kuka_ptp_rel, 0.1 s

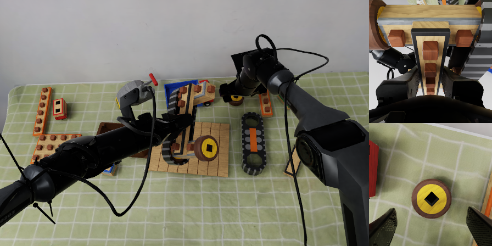R joints 18 138 -119 -3 55 8, 536 -130 47, 31 8 -95, 26 -97 0, 78. L joints -23 84 -44 65 -30 -105, 333 32 220, 56 -75 -36, 32 59 -74, 31. Camera 13 -3 711, 54 5 -84, 1 -100 -5

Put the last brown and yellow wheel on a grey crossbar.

R: PTP_REL {A1 -0.05, A2 0.65, A3 -0.78, A4 0.21, A5 0.41, A6 -0.43}
R: GRIP(78.3)
L: GRIP(17.7)
